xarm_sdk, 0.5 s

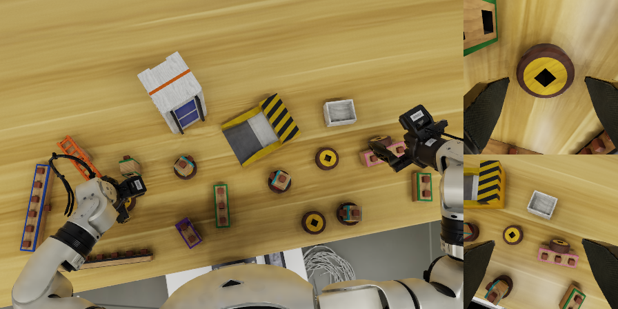R 249 -335 195, 54 20 -82, 34 -94 0, 80. L 238 219 29, 1 1 -100, -96 -27 -1, 69. Camera 126 -11 894, 19 -4 -98, -18 -98 0
right.set_servo_cartesian([248.5, -335.3, 195.0, -179.8, -35.1, 19.9])
right.set_gripper_position(850)
left.set_servo_cartesian([237.6, 218.9, 28.6, -179.4, 0.2, -74.6])
left.set_gripper_position(731)

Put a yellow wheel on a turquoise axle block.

right.set_servo_cartesian([248.5, -335.2, 195.1, -179.7, -35.2, 19.8])
left.set_servo_cartesian([238.6, 218.1, 12.5, -179.3, 0.1, -74.9])
left.set_gripper_position(735)
